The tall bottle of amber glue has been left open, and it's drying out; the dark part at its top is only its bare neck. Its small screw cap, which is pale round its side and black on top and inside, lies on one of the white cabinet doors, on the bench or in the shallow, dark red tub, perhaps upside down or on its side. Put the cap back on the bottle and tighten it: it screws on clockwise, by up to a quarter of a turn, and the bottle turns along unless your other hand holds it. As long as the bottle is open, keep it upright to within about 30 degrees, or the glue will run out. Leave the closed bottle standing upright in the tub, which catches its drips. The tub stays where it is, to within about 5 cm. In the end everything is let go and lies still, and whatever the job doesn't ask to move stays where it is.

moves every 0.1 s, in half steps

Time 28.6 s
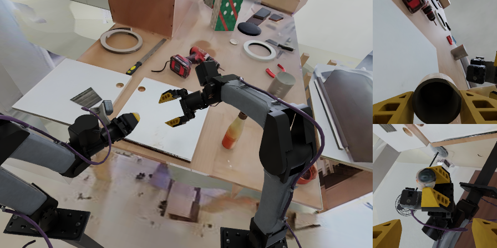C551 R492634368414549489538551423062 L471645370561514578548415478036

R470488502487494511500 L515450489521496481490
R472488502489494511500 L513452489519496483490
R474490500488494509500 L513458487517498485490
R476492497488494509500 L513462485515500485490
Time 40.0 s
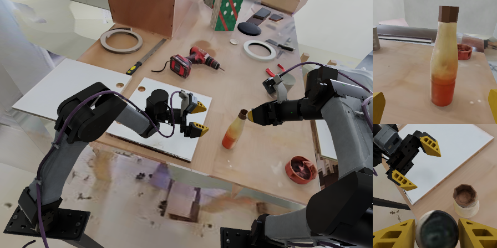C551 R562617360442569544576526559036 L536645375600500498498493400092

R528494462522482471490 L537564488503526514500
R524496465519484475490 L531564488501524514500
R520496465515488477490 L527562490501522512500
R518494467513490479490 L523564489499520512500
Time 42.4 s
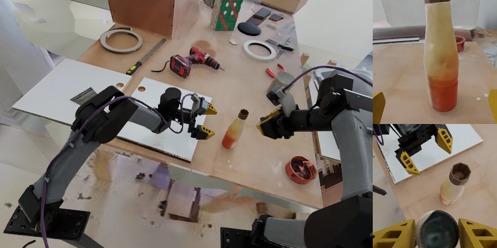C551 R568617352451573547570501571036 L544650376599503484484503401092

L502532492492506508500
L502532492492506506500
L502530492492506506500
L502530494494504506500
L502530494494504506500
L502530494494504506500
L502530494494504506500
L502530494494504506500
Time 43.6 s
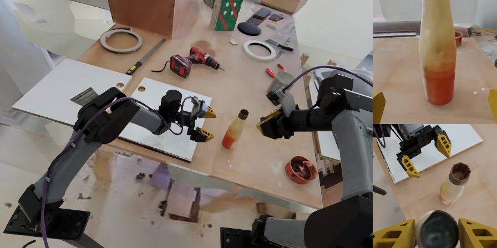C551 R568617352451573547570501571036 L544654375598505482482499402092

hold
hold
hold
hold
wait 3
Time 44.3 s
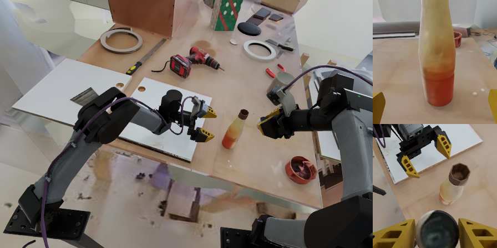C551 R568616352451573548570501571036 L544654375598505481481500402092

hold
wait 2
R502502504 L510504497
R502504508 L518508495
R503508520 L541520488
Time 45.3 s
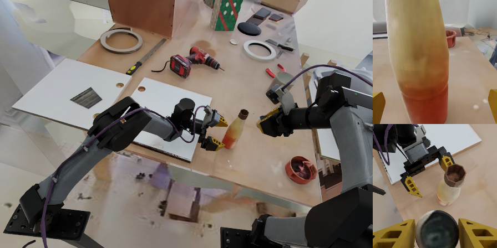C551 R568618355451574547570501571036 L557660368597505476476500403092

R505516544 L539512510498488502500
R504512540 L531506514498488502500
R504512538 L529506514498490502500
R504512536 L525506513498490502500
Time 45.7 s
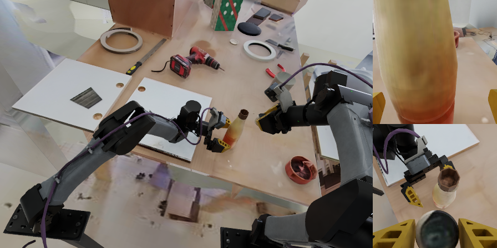C551 R569619358451573547570501571036 L562660368597505477477500403092

R504512534 L521508511498492502500
R502512530 L515510509498492502500
R502512528 L515508509498492502500
R502512528 L517506509500492500500
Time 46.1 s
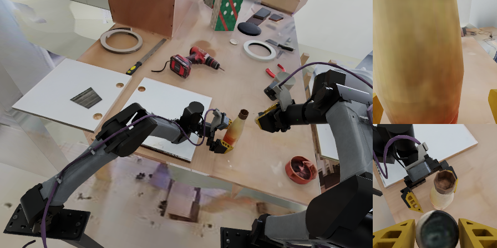C551 R569619360451573547570500571036 L565661367597506477477499403092

R502514530 L517504509500492500500
R502512528 L513504509500492500500
R501512524 L507504512498492502500
R501510522 L503502514498492500500
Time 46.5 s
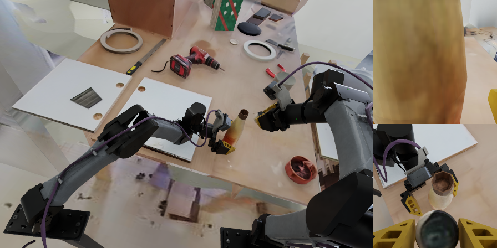C551 R569620361451573547570500571036 L566662367597506477477499403092

R501510520 L503500514500492500500
R501510520 L501500514500492500500
R501510520 L501500514500492500500
R501510520 L501500514500492500500
R501510520 L501500514500492500500
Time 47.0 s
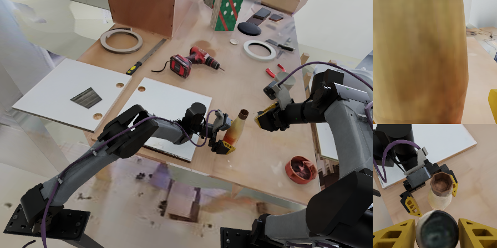C551 R569620362451573547570500571036 L566662367597506477477499403092

R501508518 L501500514500492500500
R501504512 L501500512500492500500
R500500506 L501500510500494500500
L500500508
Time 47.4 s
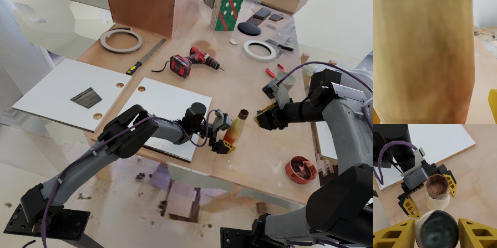C551 R569621363451573548570501571036 L566662368598506479479499402092

L500500506
L500500506
L500500506
L500500506
L498500506
L498502504
L498502504
L498502504
L498502504
L498502504
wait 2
L498502502500498500460
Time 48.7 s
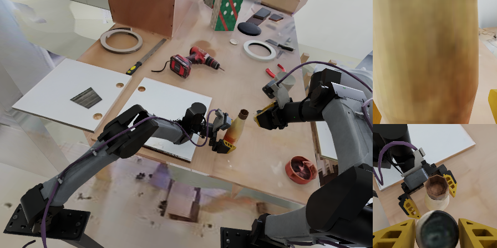C551 R569621363451573548570500571036 L567662368598506480480499402092

L498500502500498500460
L498502500500500500461
L498502498500500500479
L498502498500502500479
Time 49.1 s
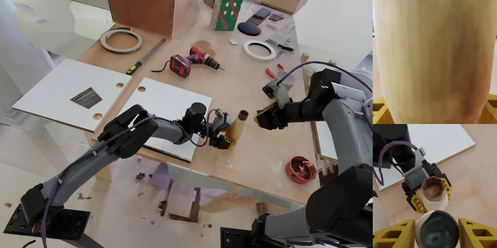C551 R569621363451573548570500571036 L567662369598506481481499402056

L498500498500502500479
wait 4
R496500502
R490500507
R479498515
R471498524
R468496528
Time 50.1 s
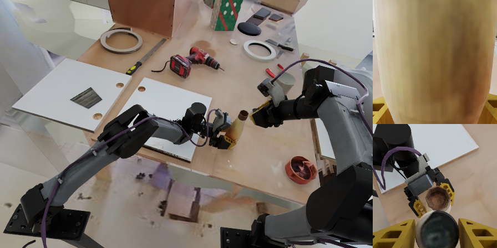C551 R565621365451573547569501572036 L567662369598506481481499402056

R468496530
R478500527
R485504523
R495512516500506498490
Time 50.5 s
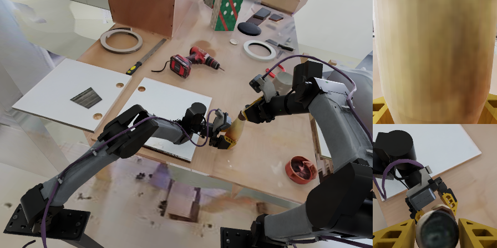C551 R560621368450573546569501572036 L567662369598506481481499402056

R501516510
R502524506498504498490
R504532502
R502540500492502500490
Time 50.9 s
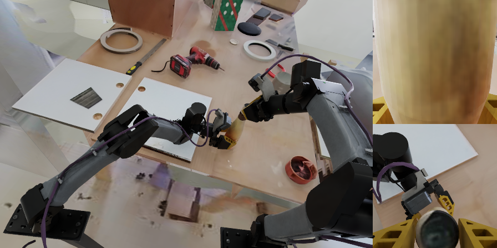C551 R560622370452573548570499571036 L567662369598506481481499402056

R502544498492502500490
R500542500492502500490
R500540498494502498490
R502540496492502498490
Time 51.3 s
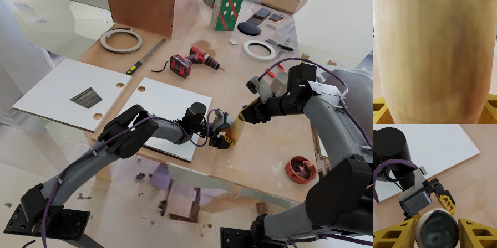C551 R560625371452574547570500571036 L567662369598506481481499402056

R502540498492502498490
R502538498494502498490
R502536498
R502532498
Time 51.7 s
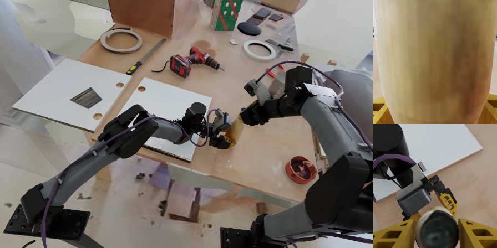C551 R560628371452575546570501571036 L567662369598506481481499402056

R502528500
R502526498
R502526496
R502526496
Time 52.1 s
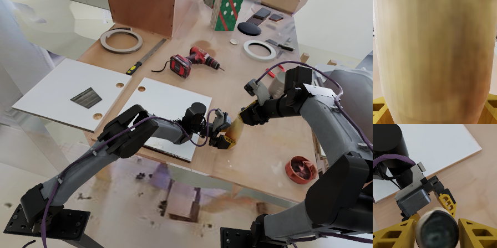C551 R560628371452574547570500571036 L567662369598506481481498402056

R502526496
R502526496
R502526496
R502526496
R504526494494500500490
R504526494494500500490
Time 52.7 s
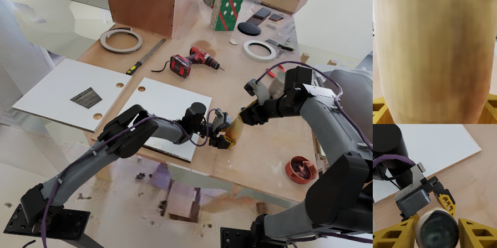C551 R560628372452574547570500571036 L567662369598506481481497402056

R502526494494500500490
R506530492494500498490
R509532489492500498490
R511542483488500499490
R513550479482500497490
R509544481486506497490 L500500500504494500490
R507538484488512497490 L500500500502490500490
R505538486488524499490 L500500502502480500490
R509538487486534499490 L502500504502470500490
R514540491486542497490 L502502506500464502490
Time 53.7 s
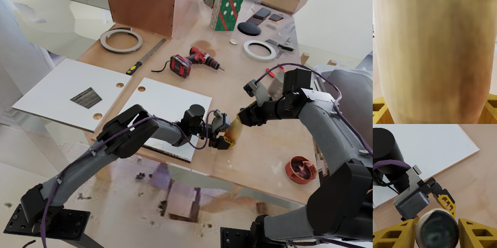C551 R559628371454573551575500566036 L566662369599505488488499401056

R516540493486546497490 L504500508498462502490
R518540493486550497490 L506502508498460502490
R520540495486552497490 L506502508498458502490
R522540493486552499490 L506502508498456502490
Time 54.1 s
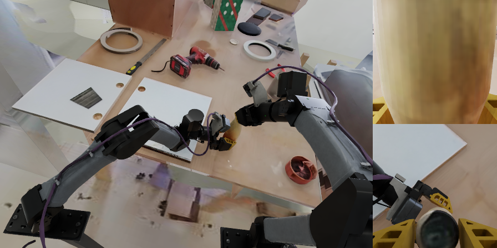C551 R559628371463573557585500553036 L565662370600505500500500400056

R522538493486552499490 L508502508496454502490
R521536491486550497490 L508502508498454502490
R521534491488550497490 L506502508498454502490
R519532487488548497490 L506500506498454502490
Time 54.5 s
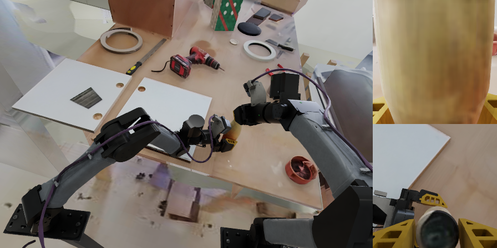C551 R560630372478575563595501532036 L565662371598504518518499402056

R519530487490548497490 L506502504498454502490
R519530485490548497490 L506502504498454502490
R519530485490548497490 L504502504498454504490
R519534483488548497490 L502502504498454504490
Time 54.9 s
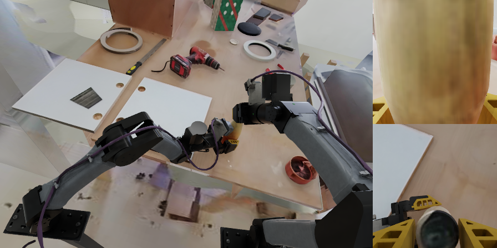C551 R561630372492575566599500512036 L566662372594503535535498406056

R517536479484548497490 L500502504498454506490
R517540477482546495490 L498502504498454506490
R517542477478546495490 L496502504498454506490
R517544475476546493490 L496502504496454506490
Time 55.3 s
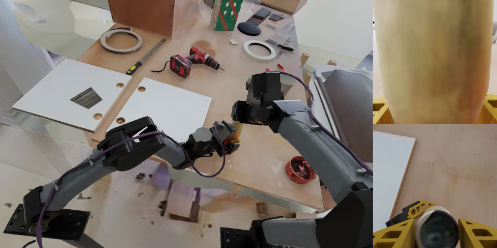C551 R561630373507575565600499491036 L565662373586503551551498414056

R516546473476544493490 L496502502498454506490
R518546471478546493490 L496502502498454506490
R520546469478546493490 L498502500498454506490
R520544467479546491490 L498502498498454506490
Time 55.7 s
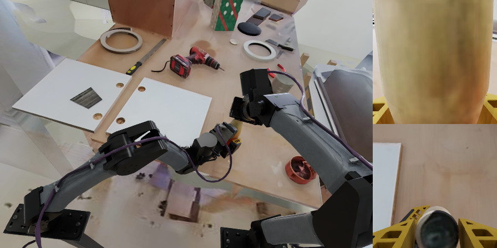C551 R561630373519576563596499471036 L564662374576505565565497424056

R520542467479546491490 L498502498500454506490
R520542465479546491490 L498502498500454504490
R520540465477546489490 L498502496500454504490
R500500500500500500490 L500500500500500500490
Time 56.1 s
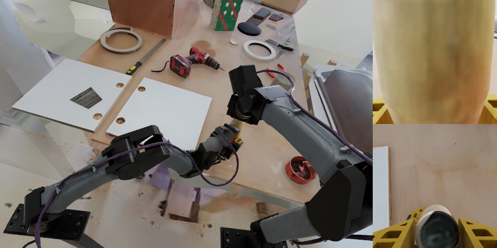C551 R561630373529577557591495459036 L564662375567504574574496433056

R500500500500500500490 L500500500500500500490
hold
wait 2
L500490498
L498478498
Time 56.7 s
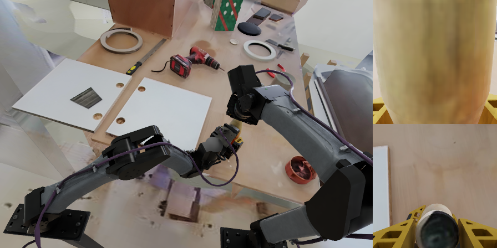C551 R561630373529577557591496459036 L565662375568504574574496433056

L498480498500498502537
L498480498500498502537
L498478500498498500528
L498464504498494492500
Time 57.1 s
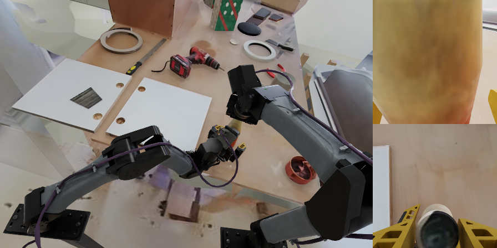C551 R560630373529576558592495461036 L565665374569508572572501431092

L496458506497494488500
L496454506499492488500
R502482498504502500490 L488444499499492486500
R502464498508502500490 L479434491499492486500
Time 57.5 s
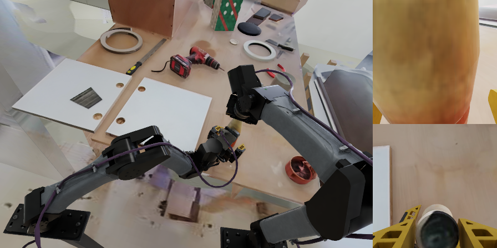C551 R560630373529576558592495461036 L565666373570509571571502430092

R502444498514502497490 L460410470499492484500
R504426498518502497490 L449374453501490480500
R506428498518502497490 L464366466502490474500
R506418498520502497490 L470366474504488470500
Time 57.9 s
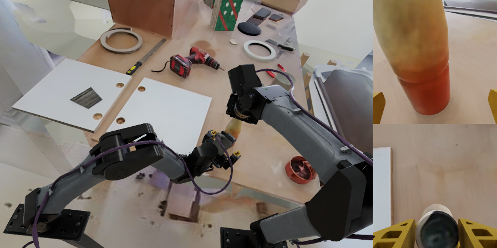C551 R560629373528576559592496461036 L559662364572514568569504427092

R508414498520502497490 L467388486504486470500
R508412498520504495490 L455414489503484476500
R510416497520504495490 L461414490502484474500
R512422493518504493490 L470404494502482472500
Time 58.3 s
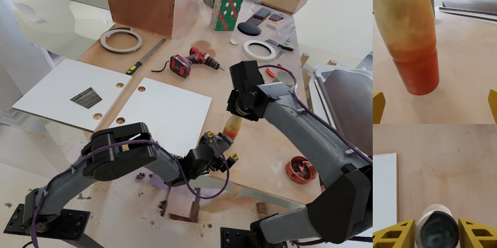C551 R559625374527574562592499461036 L554661360572515568568505427092

R514426493518504493490 L476398499504482470500
R514430493516504493490 L476400501504482470500
R514432495516504493490 L476408503502484470500
R514434495516504493490 L474414504502484472500
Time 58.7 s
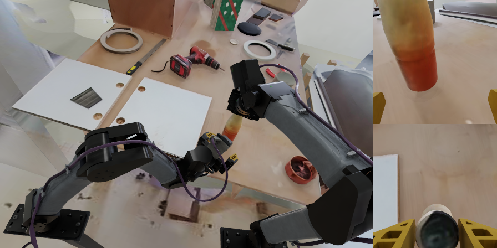C551 R559624374527574562592499461036 L553658358572514568568505427092

R514436495516504493490 L476414503502484472500
R514436493516504493490 L478412503502484470500
R514436493516504493490 L482412507502484470500
R514438493516504493490 L485414511502484470500
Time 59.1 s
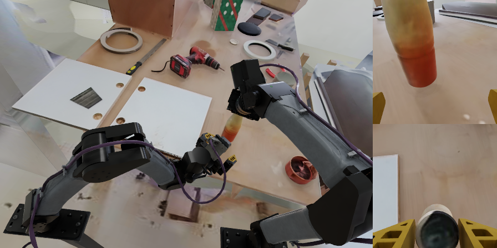C551 R559624374527574562592499461036 L551657356572514568568505427092

R514438495514504491490 L487416513502484470500
R514440495514506491490 L485420515502484472500
R514440495514506491490 L487420515502484472500
R514440495514506491490 L487420515502484472500
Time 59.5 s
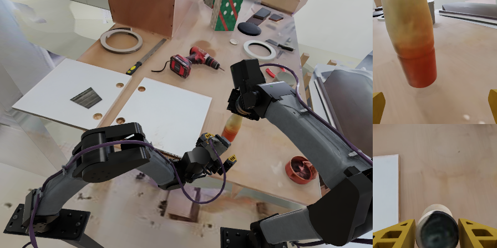C551 R559623374527574562592499462036 L551657356572514568568505427092

R516440497514506493490 L487420515502484472500
R516442497516506493490 L487420515502484472500
R516442497516506493490 L487420515502484472500
R516442497514506493490 L487420515502484472500
R516442497514506493490 L487420515502484472500
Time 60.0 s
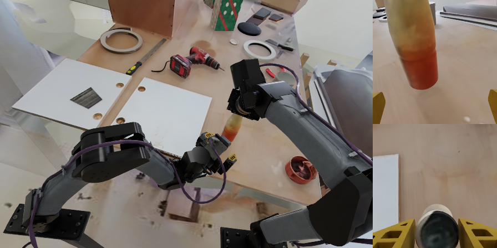C551 R559623374526574562592499462036 L551654356571512569569504428092

R516442497516506493490 L489428513500484474500
R516442497516506493490 L490450509499488480500
R516442497514506493490 L494482506497492488500
R516442497514506493490 L496500504498496496500
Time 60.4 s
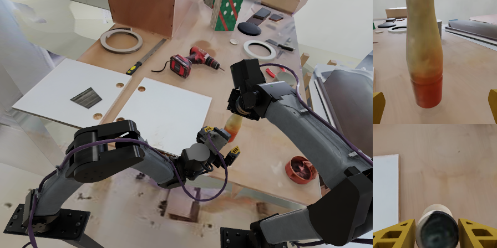C551 R559623374526574562592499462036 L550646357569504573573499431092

R516442497516506493490 L496506504
R516442497516506493490 L498508504
R516442497516506493490 L498508504
R516442497516506493490 L498508504
R516442497516506493490 L498508504
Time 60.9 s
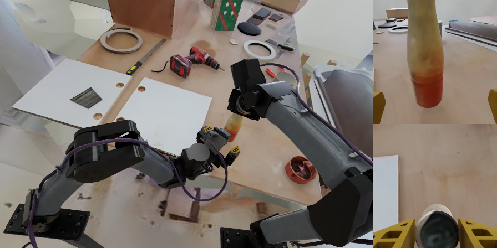C551 R559622373527573563592499461036 L550646357569504573573498431092

R514446497514506493490 L498508504
R512458497510504493490 L498508504
R510480497504502494490 L498508502
R506500498 L498508502
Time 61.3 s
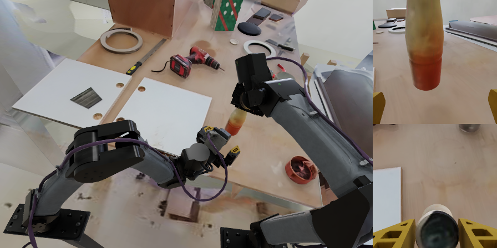C551 R560615374529568567592500460036 L550646357568504573573498432092

R504504498 L498508502
R504502498 L498508502
R504502498 L498508502
R504502498 L498508502
R504502498 L498508502
R504502500 L498508502
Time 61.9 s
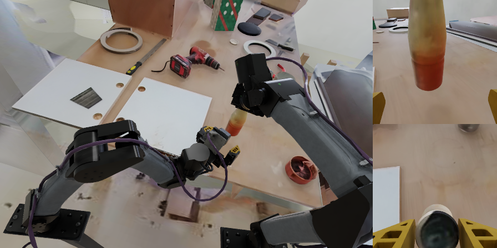C551 R561616373530568567592499460036 L549646357568504573573498432092

L500508502
R504494500 L500508502
R506486498500502500490 L500508502
R525468490502504500490 L500508502
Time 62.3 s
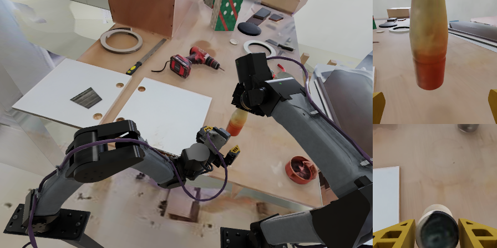C551 R561615373530568567592499460036 L549646357568504573573497432092

R547452483502508502490 L500508502
R566448472500510500490 L500508500
R582450467500512502490 L500508500
R582462463496508502490 L500508502
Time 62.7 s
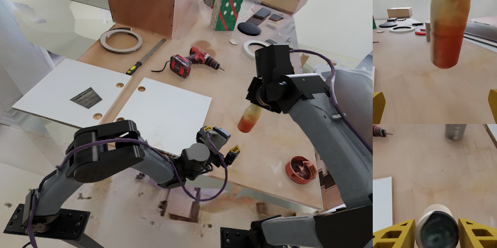C551 R571606370534566567589500454036 L549646357568504573573497432092

R552482473492502502490 L500508500
R551490475492502502490 L500508500
R553492475492502504490 L500508500
R568488470492504506490 L500506500
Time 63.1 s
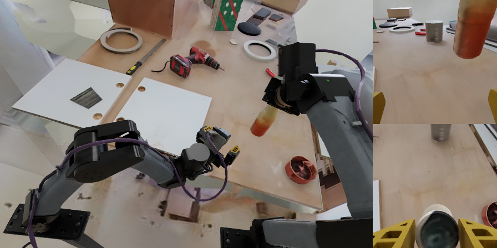C551 R582603365538568563586499449036 L549646357568504573573497432092

R555486475496502504490 L500508500
R551486475496500504490 L500508500
R553490477496500506490 L500508500
R567492474496502508490 L500508500
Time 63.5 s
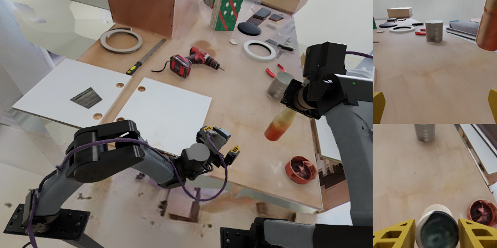C551 R593600360541569560583499444036 L549646357568504573573497432092

R551494481496502506490 L500508500
R547498481498498506490 L500506500
R549500481498498506490 L500506500
R565502476498500508490 L500506500
